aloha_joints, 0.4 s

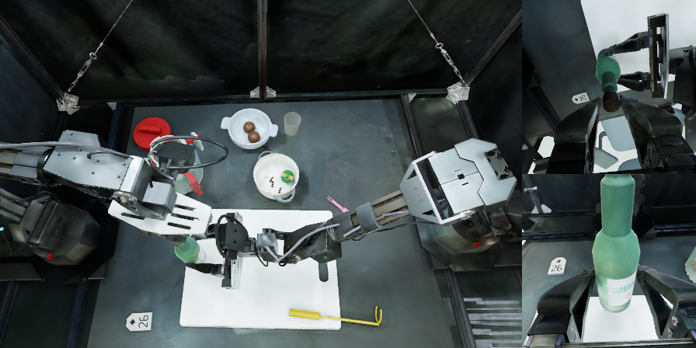R joints 9 32 13 22 -34 -16, -60 160 115, 4 98 -21, 100 -4 1, 47. L joints -11 -9 8 1 91 -88, -59 165 242, 1 0 -100, -23 -97 -1, 20. Camera -223 11 811, 44 0 -90, -3 -100 -1
[-0.195, -0.151, 0.134, 0.012, 1.589, -1.543, 0.31, 0.151, 0.553, 0.221, 0.388, -0.596, -0.286, 0.73]

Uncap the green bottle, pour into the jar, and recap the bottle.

[-0.196, -0.152, 0.156, 0.014, 1.569, -1.542, 0.00, 0.151, 0.553, 0.221, 0.388, -0.596, -0.286, 0.01]
